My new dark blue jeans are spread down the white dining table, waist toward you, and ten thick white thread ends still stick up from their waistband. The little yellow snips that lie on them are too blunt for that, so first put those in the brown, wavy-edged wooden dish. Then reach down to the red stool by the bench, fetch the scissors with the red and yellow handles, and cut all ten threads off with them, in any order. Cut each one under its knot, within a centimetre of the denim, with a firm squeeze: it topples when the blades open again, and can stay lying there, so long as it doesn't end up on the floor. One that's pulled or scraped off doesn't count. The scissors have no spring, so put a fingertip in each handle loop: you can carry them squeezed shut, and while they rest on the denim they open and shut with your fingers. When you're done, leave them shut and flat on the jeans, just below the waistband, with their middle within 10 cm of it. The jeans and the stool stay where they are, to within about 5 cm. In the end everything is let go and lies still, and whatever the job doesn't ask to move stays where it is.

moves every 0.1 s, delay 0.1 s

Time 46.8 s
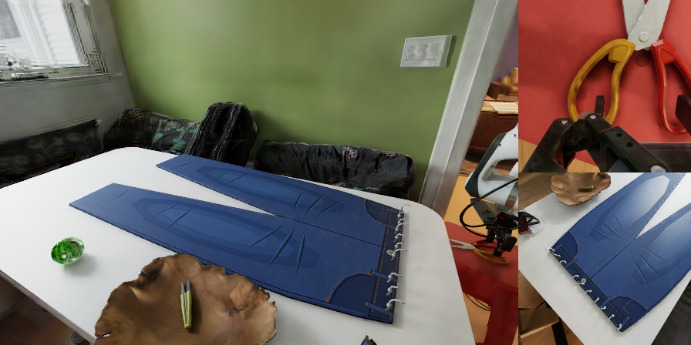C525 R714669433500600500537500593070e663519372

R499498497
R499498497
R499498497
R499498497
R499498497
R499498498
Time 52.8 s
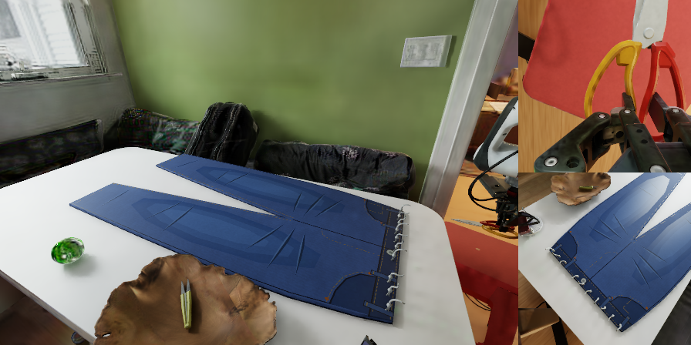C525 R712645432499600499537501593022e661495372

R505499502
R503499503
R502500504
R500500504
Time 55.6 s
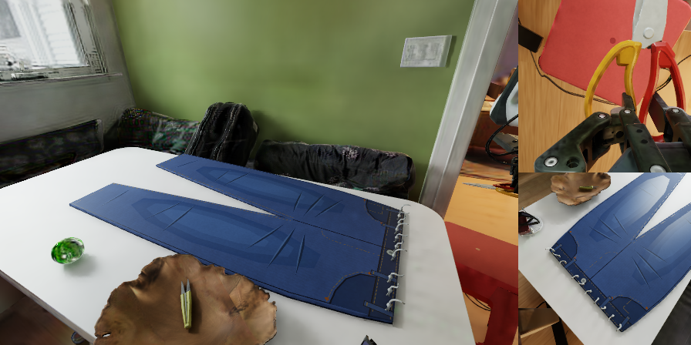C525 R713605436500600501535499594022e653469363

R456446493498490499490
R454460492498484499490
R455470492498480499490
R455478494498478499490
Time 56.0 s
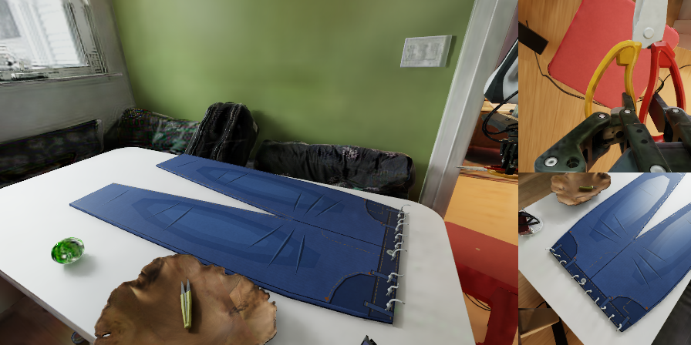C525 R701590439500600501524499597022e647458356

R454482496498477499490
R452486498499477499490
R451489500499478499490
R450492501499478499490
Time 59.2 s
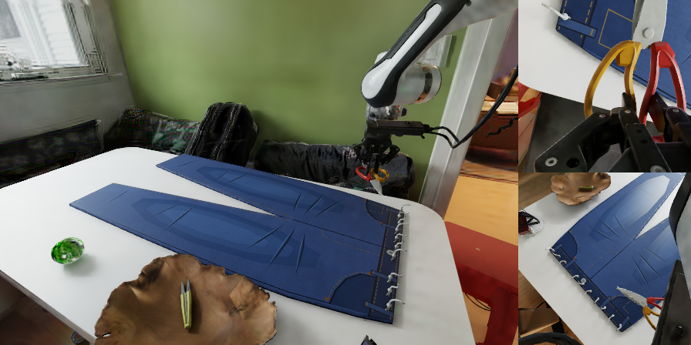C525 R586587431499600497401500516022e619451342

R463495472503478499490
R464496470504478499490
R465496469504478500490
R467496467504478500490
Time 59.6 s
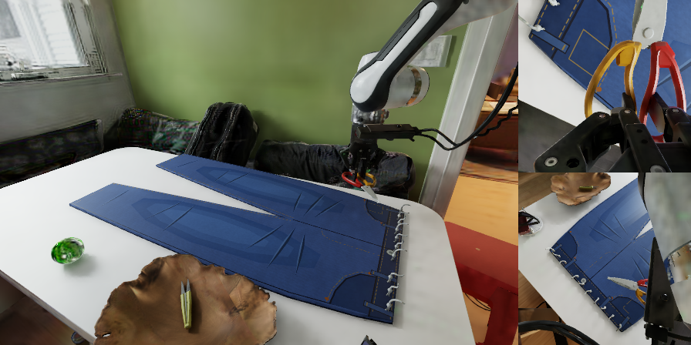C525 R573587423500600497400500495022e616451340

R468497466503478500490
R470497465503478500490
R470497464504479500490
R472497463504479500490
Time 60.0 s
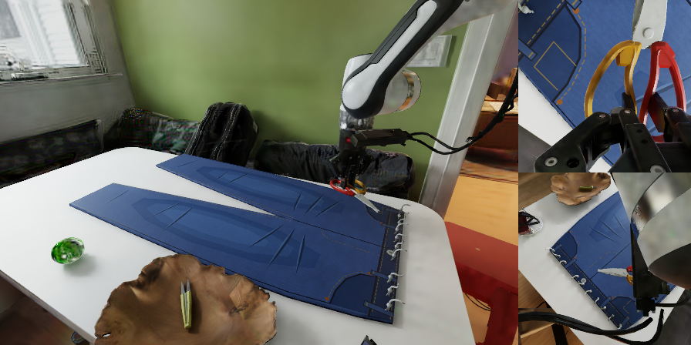C525 R562589414500600496403499474022e613450337

R473497461504479500490
R474498460504478500490
R475498460504478500490
R475498460504479501490
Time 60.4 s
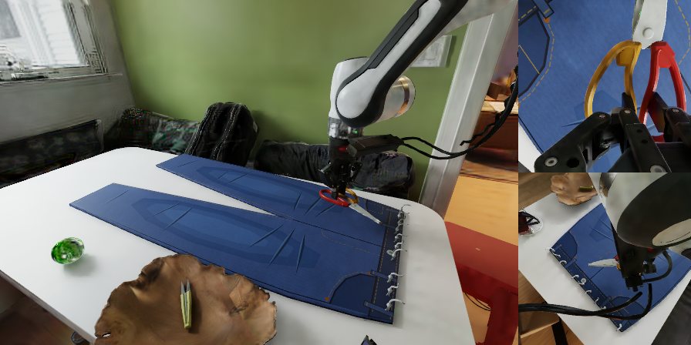C525 R552591401501600497412499453022e611450334

R475498459503479501490
R475498460503479501490
R475498460504479501490
R475498461504479501490
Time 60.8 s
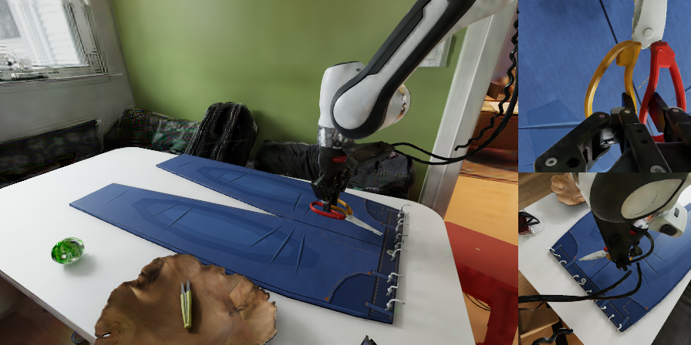C525 R544592391501600496421498438022e608449332

R475498460504479501490
R475498460504478501490
R474499461504478501490
R476503460503481502490
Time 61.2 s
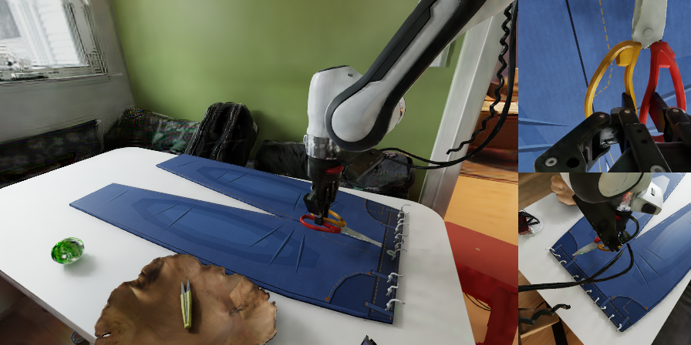C525 R536593379501600497435499424022e606449329

R478507459503484502490
R479511460503487502490
R482516460503491502490
R485518463503494502490
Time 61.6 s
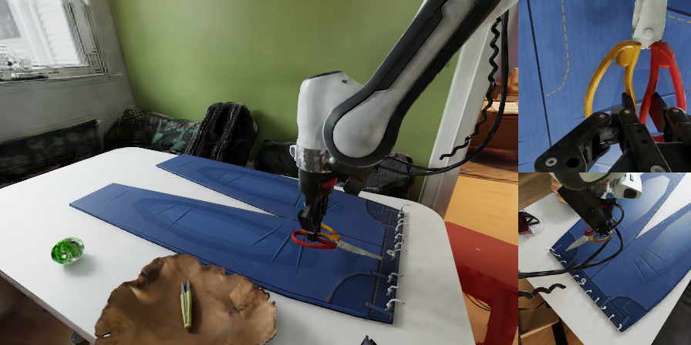C525 R529596366502600497448498415022e603450326

R488517467503497502490
R490515473503499501490
R492509481504500502490
R494509487504501502490
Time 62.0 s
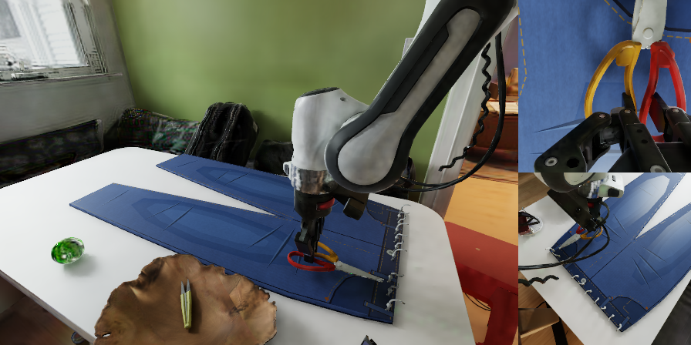C525 R526602356502600497452498412022e599452325

R495509491504501502490
R497509492503501502490
R497509493503501502490
R497508494503501502490
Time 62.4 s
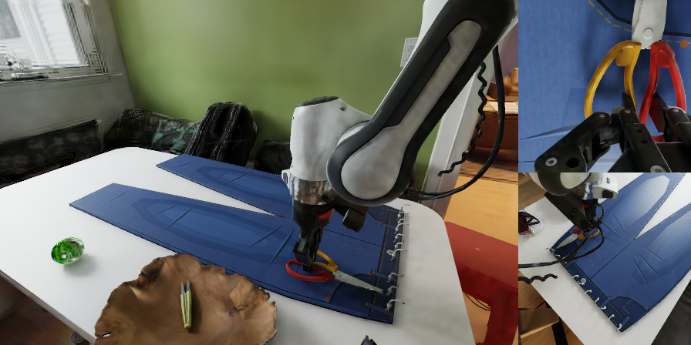C525 R525604353502600497452498412022e597453324

R497507494503501502490
R497507494504501502490
R497506494504501502490e494502493
R497504495504501501490
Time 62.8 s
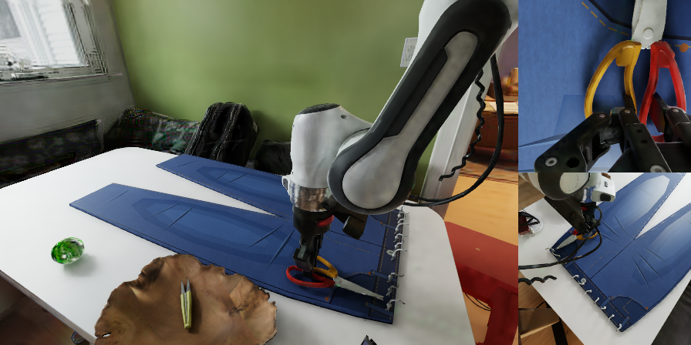C525 R525607352502600497452498412022e596455325

R497502496503501501490
R497499497503502502490
R497499497502502502490
R497499497502502502490
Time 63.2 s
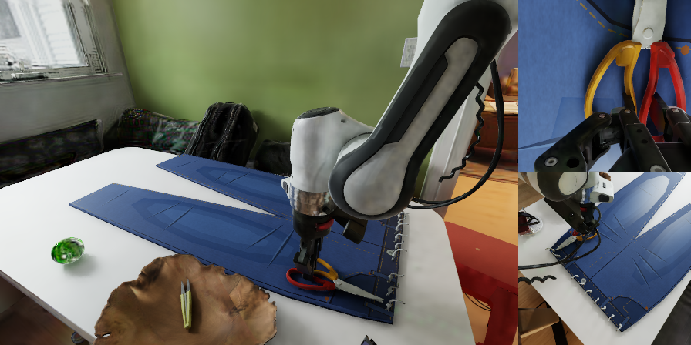C525 R525608352502600498452499412022e595455324

R497499497502502502490
R498499497
R499499498
hold
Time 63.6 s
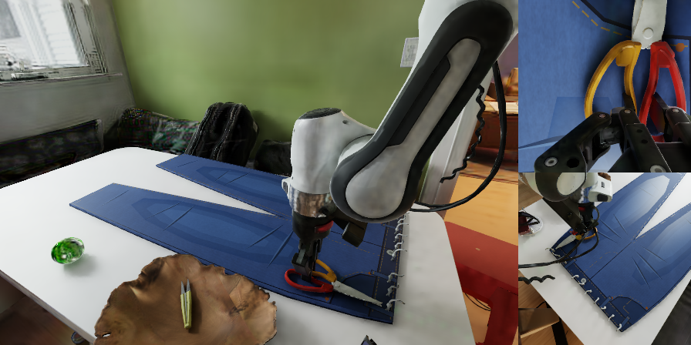C525 R524608351500600499451499413022e595455323

R501498501
R502498502
R501498501
R501498501
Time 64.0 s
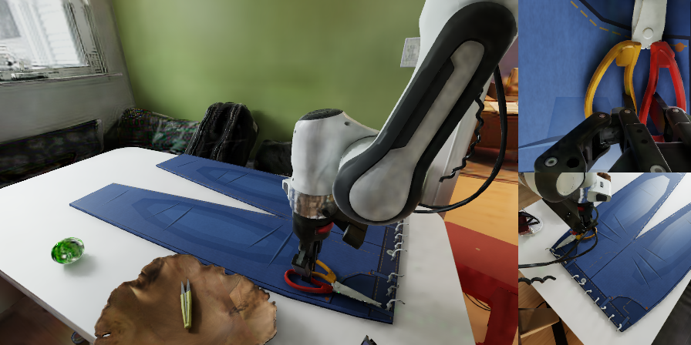C525 R524608351500600500451500413022e595455323

R501498500
R501498500
R501498500
R501498500
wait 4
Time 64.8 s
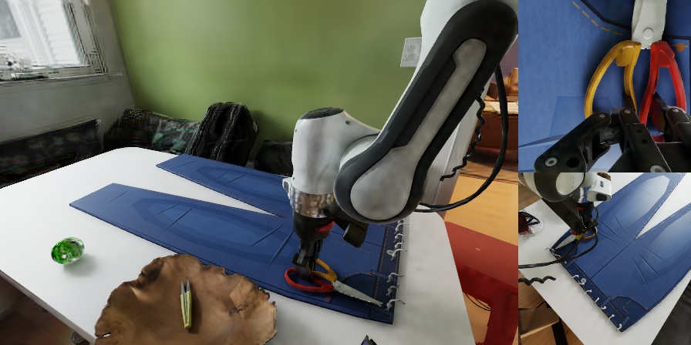C525 R525608351500600500451500413022e595455323

hold
hold
R501501499500500500515
R503501498500500500515
R504501498500500500515
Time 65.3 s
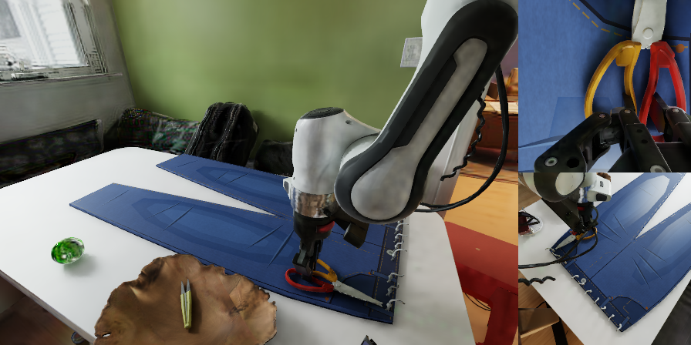C525 R525608351500600500451500413026e595455323

R504501498500500500507
R503501498
R503501498
R505503497500500501519
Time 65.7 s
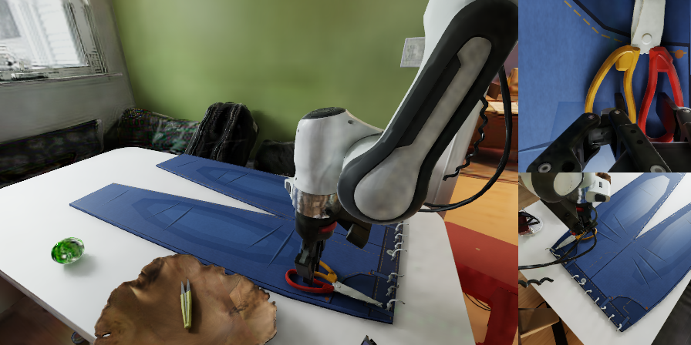C525 R526607350501600500451500413037e596454323

R508505495500500501520
R513505493500500501516
R517504490500500500506
R519503489
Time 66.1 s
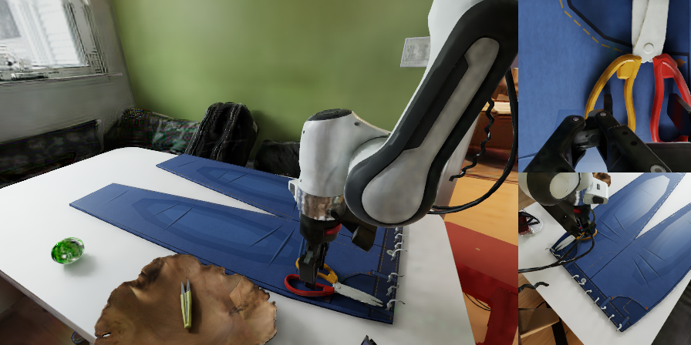C525 R529608349500600500451500413056e596453322

R520502489
R517501491
R514500492
R509500495
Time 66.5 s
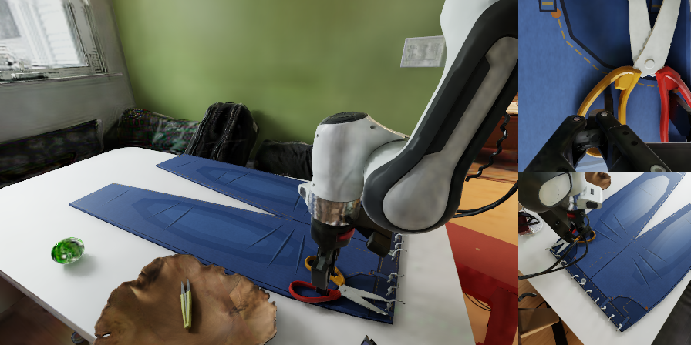C525 R533609346501600499451500413055e597452322

R505501497
R502501499
hold
hold
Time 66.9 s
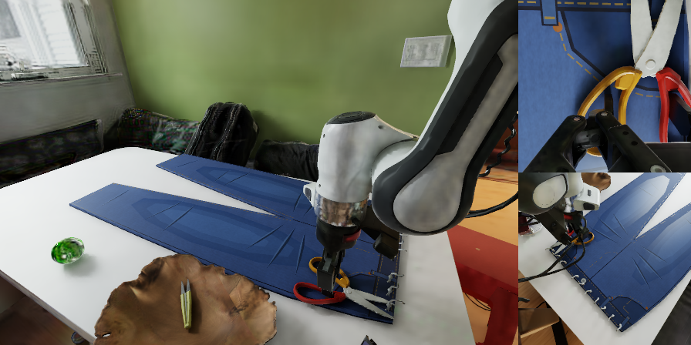C525 R535608345501600499451500413055e598451321

hold
R496502502
R493503503
R492503504
R490502505
R487502506
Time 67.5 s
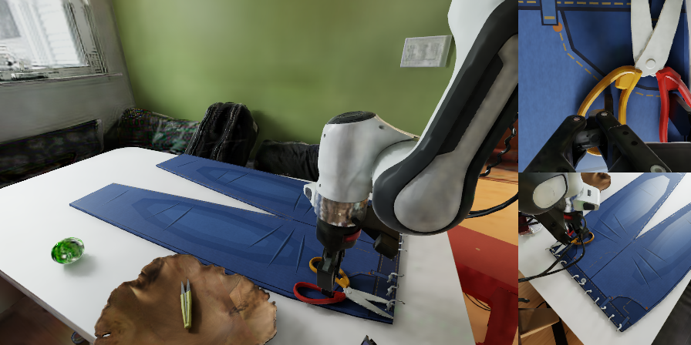C525 R535608345500600500451500413055e598451321

R487502507
R489502505500500500510
R492503504500500499510
R494504502500500499506
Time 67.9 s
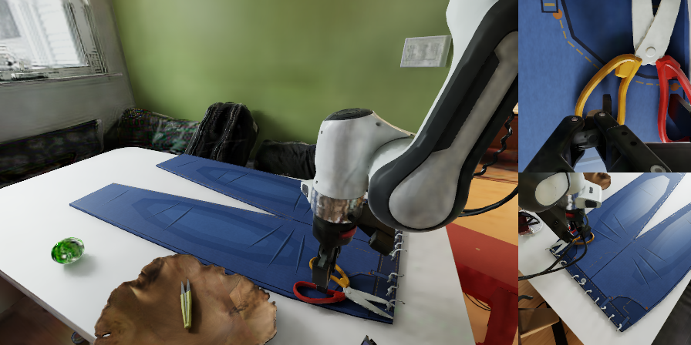C525 R533607347499600500451500413066e598451321

R495505502
R495505501
R495505501
R495505501
R496505501
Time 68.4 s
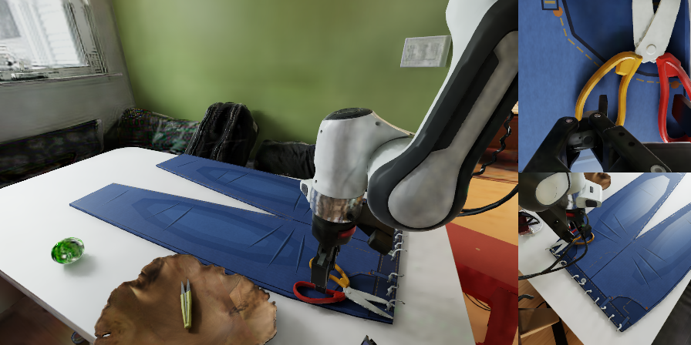C525 R532607347499600501451500413065e598451321

R497505501
R499504501
R499502500
hold
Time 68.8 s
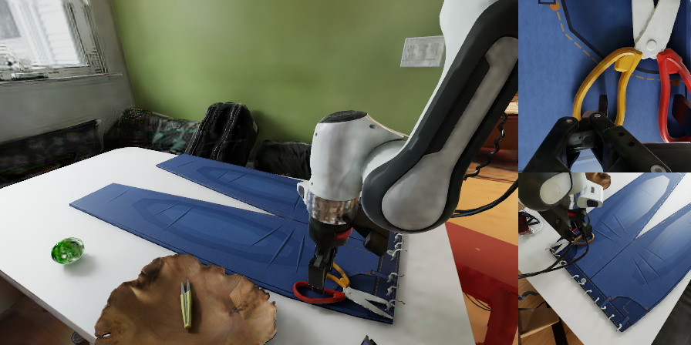C525 R531608347500600500451500413065e597452321

hold
hold
R501498500
R501498500
R501498500
R501498500
R501498500
R501498500
R501498500
R501498500
R501498500
R501498500
R501499500
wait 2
R502500499
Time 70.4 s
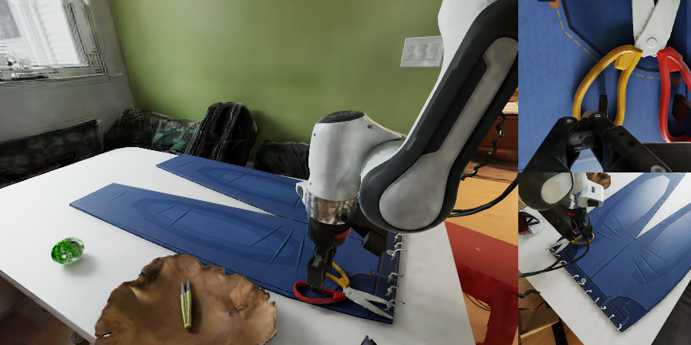C525 R531608347500600500451500413065e597452322

R502500499499500500460
R502500499499500500460
R501500499500500500460
R501500500500500500460
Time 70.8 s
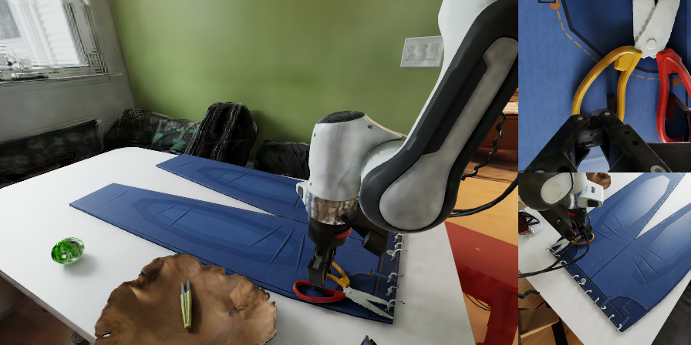C525 R531608347500600500451500413041e597452321

R501500500500500500460
R501500500500500500467
R501501499500500500467
R501501499500500500467
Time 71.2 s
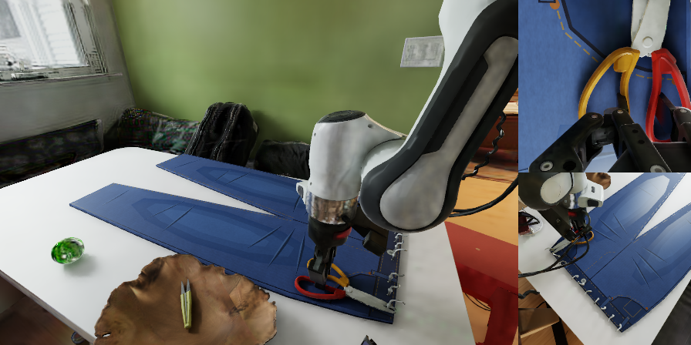C525 R531608347500600500451500413033e597452321

R501501499
R501500499
R501500499
R501501499
R501501499500500500532
R501501499500500500532
R501503499500500500532
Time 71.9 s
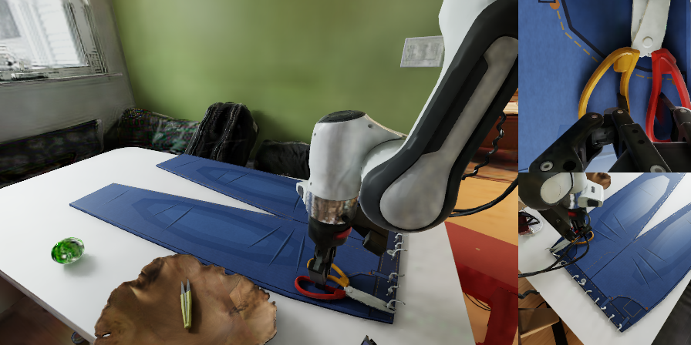C525 R532608347500600500451500413037e597452321

R498503501500500500524
R495502502500500501514
R494501503500500501505
R494501503
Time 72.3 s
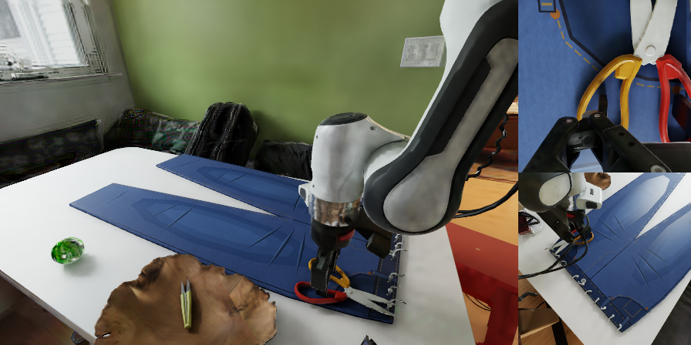C525 R533609346501600500451500413064e597452321

R494501503
R494499503
R494497503
R494497503500500501492
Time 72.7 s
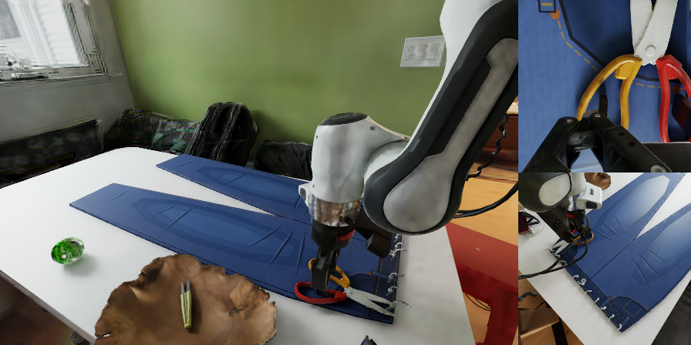C525 R533609346501600500451500413065e597452321

R494497503500500501492
R494497502500499501482
R494497502500499501487
R495498501500499501481
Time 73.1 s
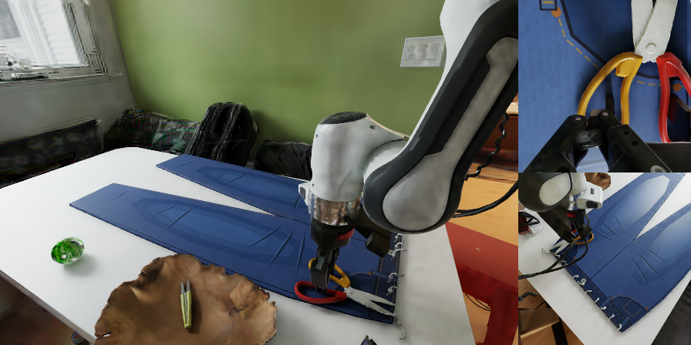C525 R533608347501600500451500413049e597452321

R497499501500499500491
R499500500500499500487
R500500499500499500495
R501501499500499500493
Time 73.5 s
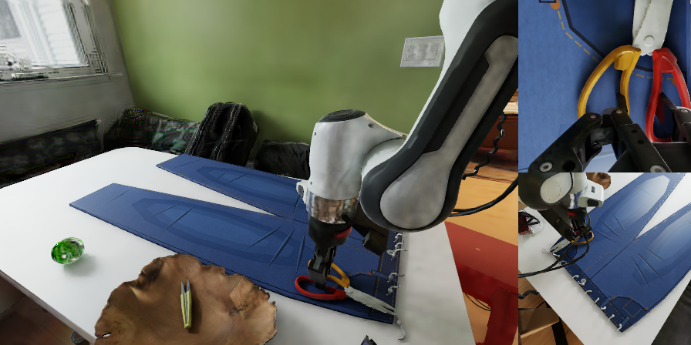C525 R531608347500600500451500413030e597452321

hold
R501501500500500500494
hold
R501501500500500500474
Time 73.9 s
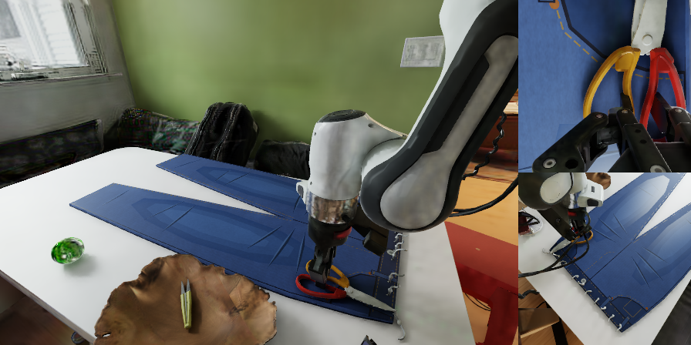C525 R531608347500600500451500413023e597452321

R501501500500500500477
R501501500500500500477
R501501500500500500477
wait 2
R496499505
R492497511
R491497518
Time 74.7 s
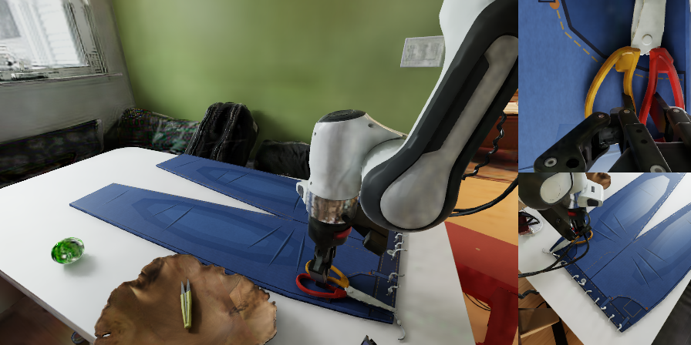C525 R531608347500600500451500413023e597452322

R491498521
R491499520
R492501516
R493502512
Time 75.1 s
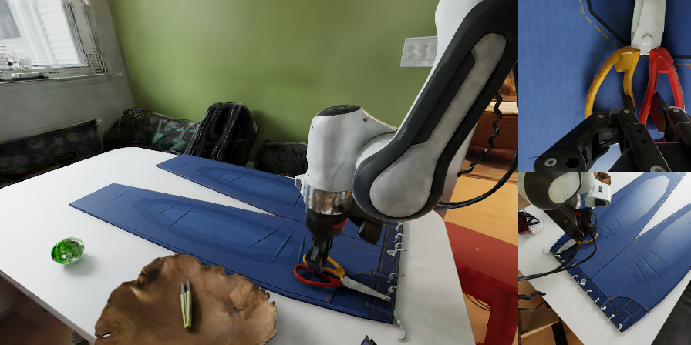C525 R531607354500600501451501413023e598452323

R495503509
R496503508
R497503509
R497503509
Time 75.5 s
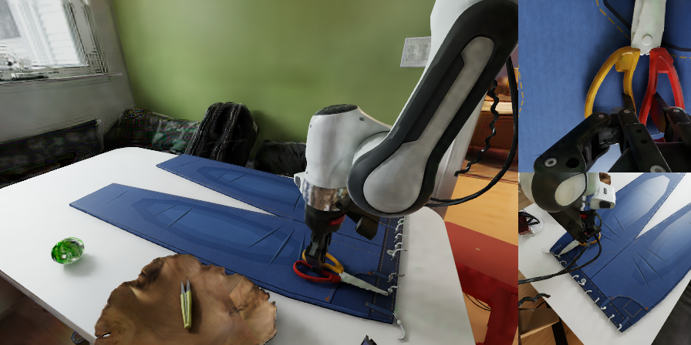C525 R531607356500600501451501413023e598453325

R496502506
R495501503
R494501501
R493501500
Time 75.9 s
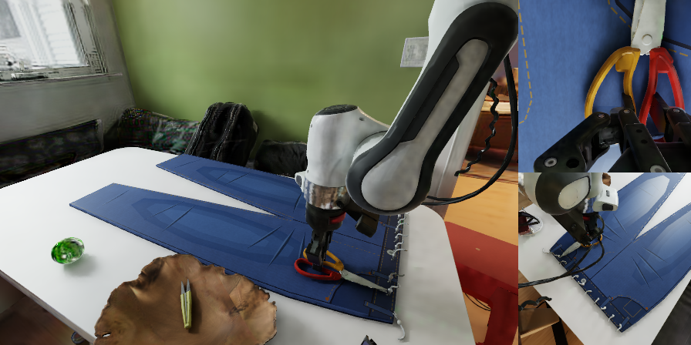C525 R532608358500600501451501413023e598454326

R493500500
R493501500
R494501500
R496501500
hold
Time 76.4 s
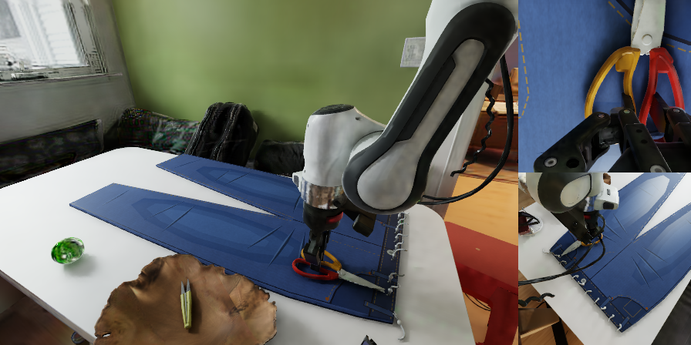C525 R530608358500600501451500413023e598454326

hold
hold
hold
hold
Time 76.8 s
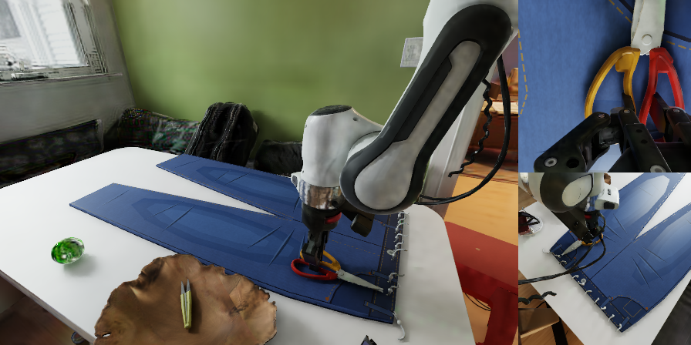C525 R530608358500600500451500413023e597454326

R504501497499500500533
R507502496500500500533
R513502492500500500533
R519502490500500500524
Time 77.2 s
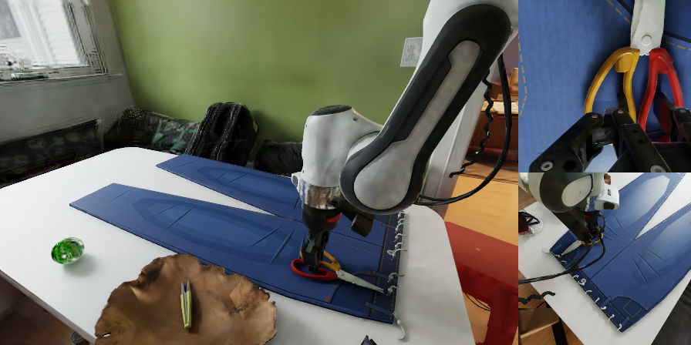C525 R531608358500600500451500413041e597454326

R522502488500500500514
R523500488500500501505
R522498489
R522498489
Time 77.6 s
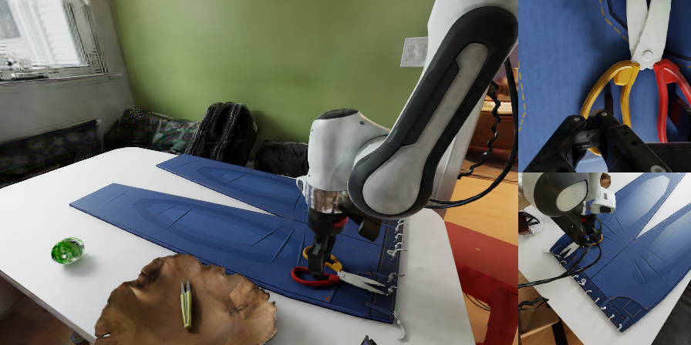C525 R534609355501600499451500413056e598454326

R518498492
R514498493
R511498495
R509498496
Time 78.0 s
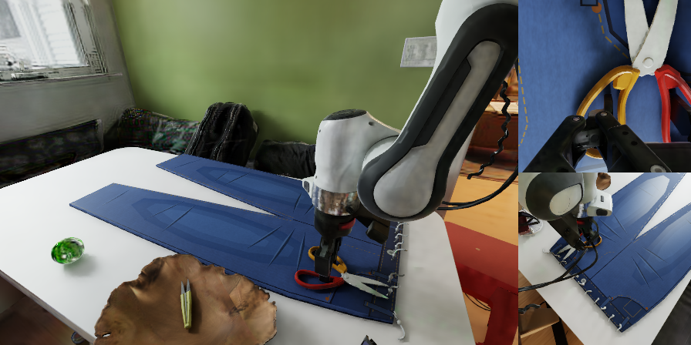C525 R536609354501600499451500413056e599453325

R509498496
R509498496
R505499499
R500499501
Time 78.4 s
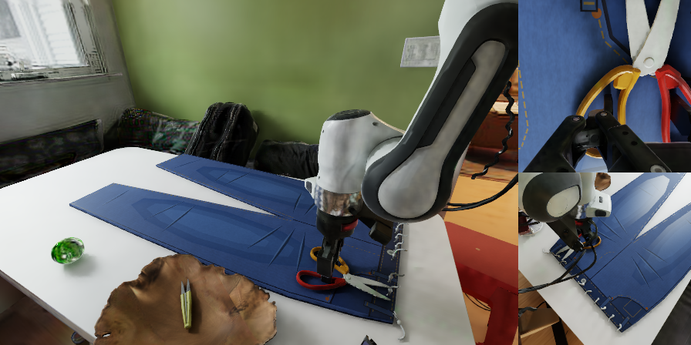C525 R537609354501600499451500413056e599452325

R496499503
R492499505
R490498507
R488498508
R488497507501499500509
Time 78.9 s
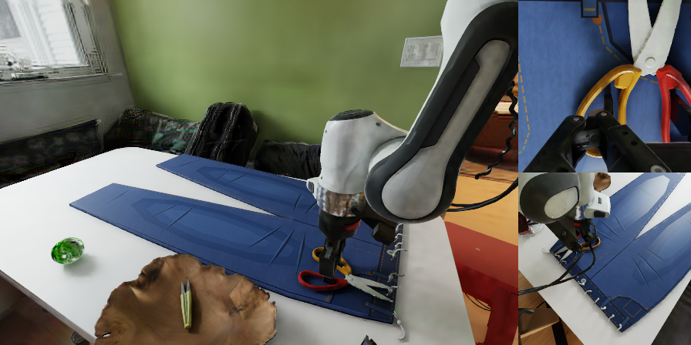C525 R538609354500600499451500413056e599452325

R489497507501499500509
R491498505500499500506
R492498505
R493499504
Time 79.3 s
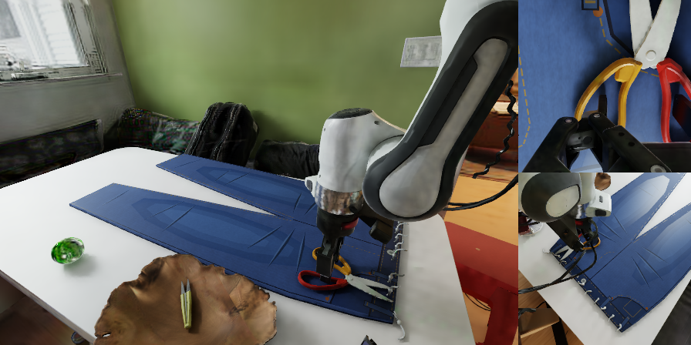C525 R537609354500600500451500413065e599452325

R493499504
R493499504
R494499504
R495500503
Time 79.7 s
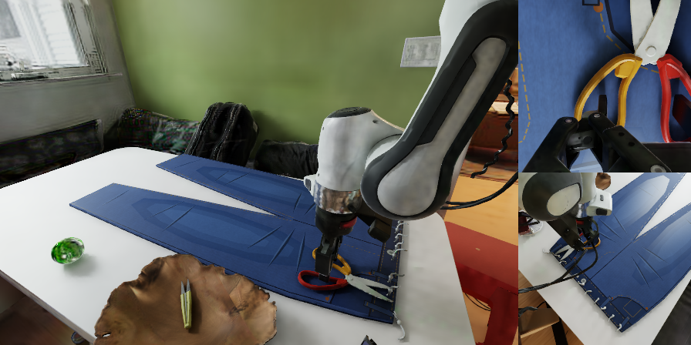C525 R536608355500600500451500413065e599452325

R497502502
R499503500
R500503499
R500503499
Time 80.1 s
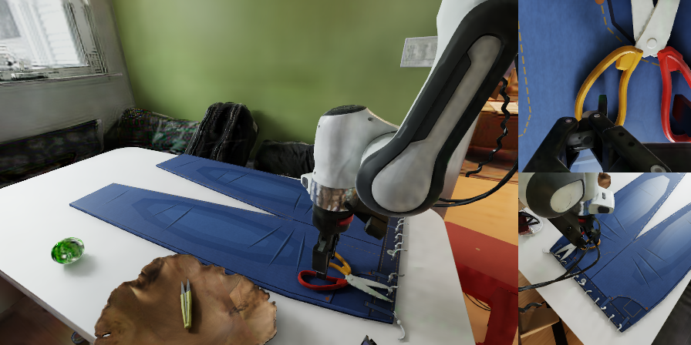C525 R535608355500600499451500413065e599452325

hold
hold
hold
hold
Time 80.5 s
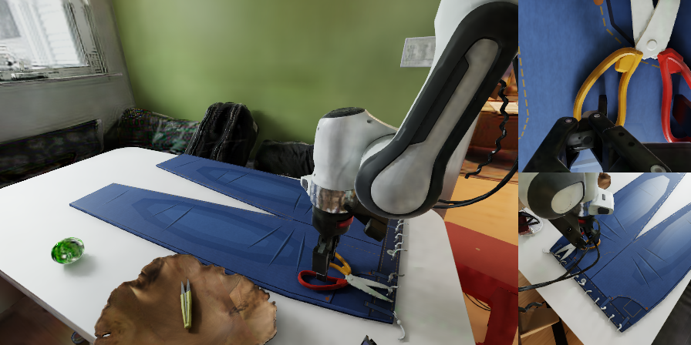C525 R535608355500600499451500413065e599453326

hold
R500499500501500500460
R500499500501500500460
R500499500501500500460
R500499500501500500460
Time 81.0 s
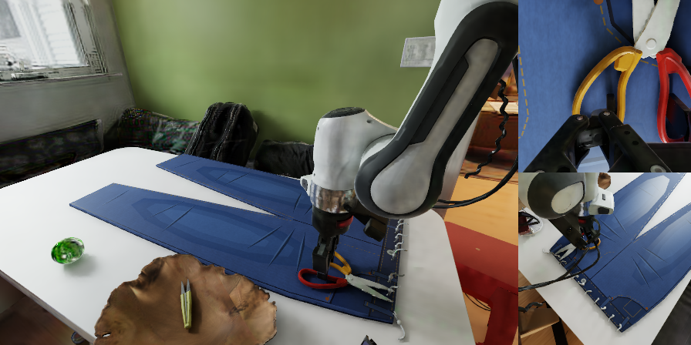C525 R535608355500600499451499413042e599453326

R500499500501500500460
R501499500501500500467
R501500501501501500468
R501500501501501500468
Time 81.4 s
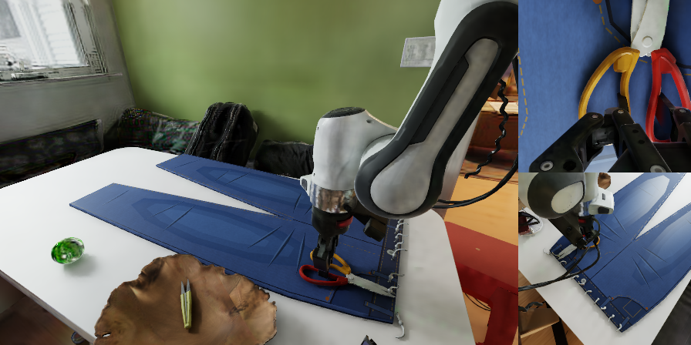C525 R535608355500600499451499413032e599453325

hold
hold
hold
hold
